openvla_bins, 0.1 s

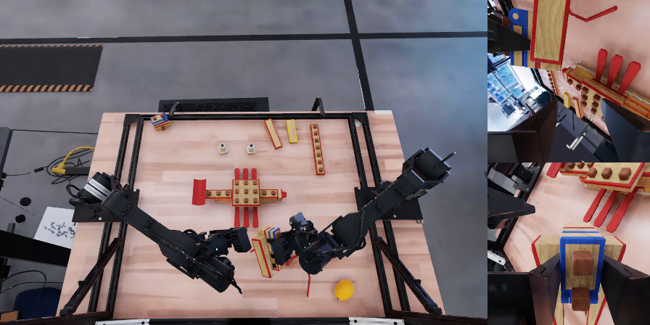R 91 227 854, -74 7 67, 65 -19 73, 31. L -17 200 842, 60 -21 77, -74 24 63, 42. Camera 1024, 0 -42 -91

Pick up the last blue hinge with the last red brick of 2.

128 128 128 128 128 128 0 127 127 129 127 128 127 137
